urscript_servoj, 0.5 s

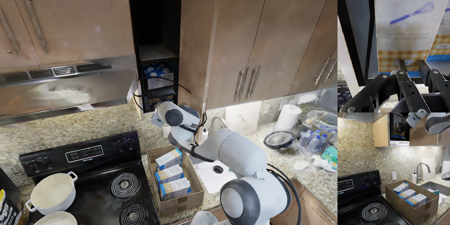R joints 57 -31 -48 -125 -78 164 -123, 631 55 646, 93 8 -36, 10 -99 4, 26. Camera -253 157 1198, 81 -15 -57, -18 -98 -1
servoj([0.9863, -0.5488, -0.8409, -2.1792, -1.3685, 2.8592, -2.1410])
rq_move(179)

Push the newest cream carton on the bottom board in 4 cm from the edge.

servoj([1.1155, -0.4284, -0.9774, -2.0640, -1.2765, 2.9476, -2.1704])
rq_move(177)
